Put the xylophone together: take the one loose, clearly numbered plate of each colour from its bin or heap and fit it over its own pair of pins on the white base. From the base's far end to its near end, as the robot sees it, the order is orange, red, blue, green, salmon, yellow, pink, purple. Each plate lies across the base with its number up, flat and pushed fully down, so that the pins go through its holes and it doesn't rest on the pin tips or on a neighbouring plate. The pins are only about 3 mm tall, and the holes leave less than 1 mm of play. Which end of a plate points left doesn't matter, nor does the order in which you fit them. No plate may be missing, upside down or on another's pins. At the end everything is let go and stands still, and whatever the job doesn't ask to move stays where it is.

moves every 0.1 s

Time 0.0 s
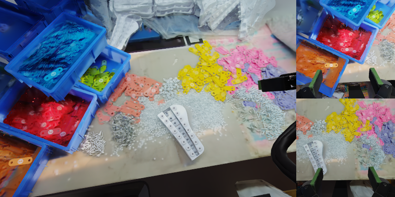C564 R579601312494589545598497518090e589554164 L402599285493588546599500515091e440554140

R496504507500500500460 L501505504500501500460
R493507514500499500460 L501510508500501500460
R487514524498496499460 L502518514498506501460
R481519533496494498460 L503525519496511502462
R477523538495491497470 L504529522495515503472
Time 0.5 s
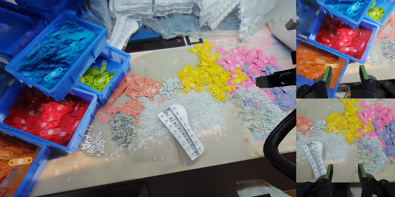C564 R577606317494590544598496521049e589549169 L402604287494590544600502509054e439551143

R476524542494489497481 L504531524495517503482
R477523544494489497491 L504532524494518503492
R478523544494489497500 L503533523494518503500
R478524544494489497500 L502533521494518503500
R479526543494488497500 L502532521494519504500
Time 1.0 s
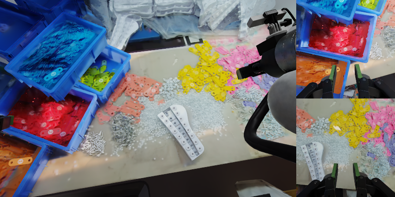C564 R570615328494593537595494531035e589537187 L404615292499592538599505491040e432543151

R479527542494488498500 L501531520495519504500
R480528541494489498500 L501531520495518504500
R481530540494489498500 L500531519494518504500
R481531539494489498500 L500531518494518504500
R481532538494489499500 L499531518494518504500
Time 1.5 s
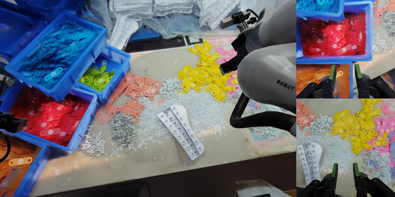C564 R563628340494596527589493544035e586529211 L405629296503595530594507467040e425536164

R481533538495489499500 L499531518494518504500
R482534537495489498500 L498532518494518504500
R483535535495489498500 L498532517494518504500
R484537534495489498500 L498533516494518504500
R485538533495489498500 L498534516495518505500
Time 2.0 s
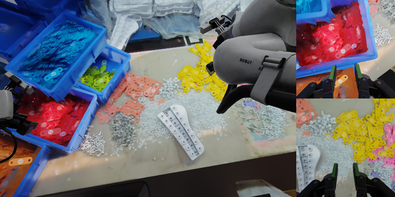C564 R558642350494598519583494556035e580528232 L406642299506597522584507447040e421531178

R486539531495489498500 L498534515495518505500
R486540530495489498500 L498534514494518505500
R487541528496489498500 L497534513494519504500
R488541527496489498500 L497534514494519504500
R489542525496489498500 L497535513495518504500
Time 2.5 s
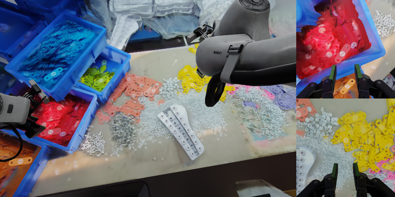C564 R555657356496599512576496565035e574532248 L406653300505599514572506431040e420529192

R489543524496489498500 L498536513495518504500
R489543522496489498500 L499536512494517504500
R489544520496490498500 L499536512494517503500
R490542518496490499500 L499534512495516503500
R491537516497491499500 L499530511496515503500
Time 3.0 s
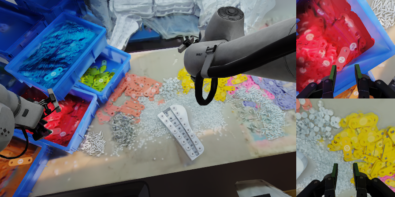C564 R553675360499600503566498575035e568540264 L406668302503600504554502416040e422529209

R493531514497492500500 L498526510496513503500
R494519513499495500500 L498517509498509502500
R496514511500496501500 L499513509499506501500
R496511510500497501500 L499511509500505501500
R497510509500497502500 L500510508500504500500
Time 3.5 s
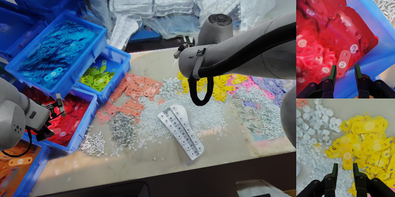C564 R552684361501600500562499578035e565545271 L405674302501600501546500411040e424530218

R497510508501498502500 L500509507500504500500
R497509508501498502500 L501508507500503500500
R497509507 L501508507500503500500
R496508507501498501500 L502507508500503500500
R496507508 L502507508500503501500
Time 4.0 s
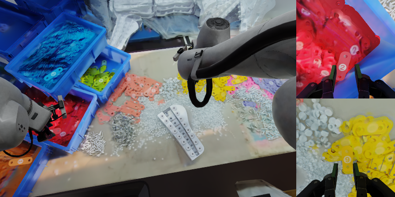C564 R552688362501600499561500579035e565547273 L405677302500600499543499410040e425531221

R496504508 L502505508
R497502508 L502503507
R497500507 L502502507
R497498507 L502500507
R497498506 L502500507
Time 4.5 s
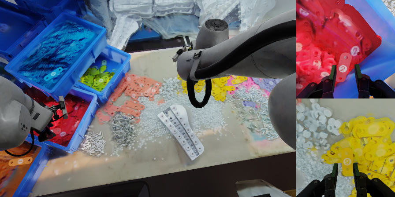C564 R552689362502600499561500579035e564547274 L405678302500600499543499410040e426532223

R497498506 L502500506
R497498505 L502500505
R498499503 L501501503
R499500502 L500501502
hold
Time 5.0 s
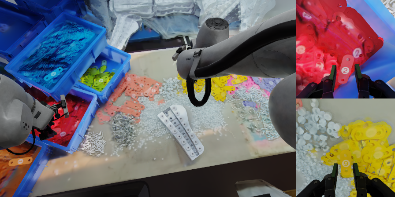C564 R551688363501600500560499580035e565548274 L405678304500600500541500409040e426532224

hold
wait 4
R501503500
R502506500
R502506500
R502508500
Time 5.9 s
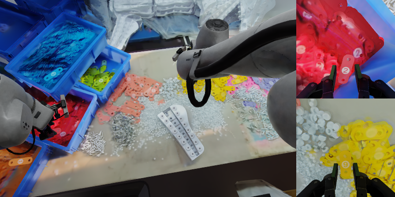C564 R551690364500600500560499580035e565548275 L405679304500600500542500409040e426532224

R501509500
R500509500
R500508500
R500505500
R500502501
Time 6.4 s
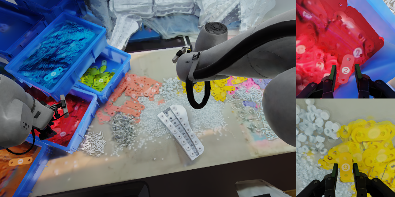C564 R551693363500600500560500580035e564550277 L405679304500600500542500409040e426532224

hold
hold
hold
hold
hold
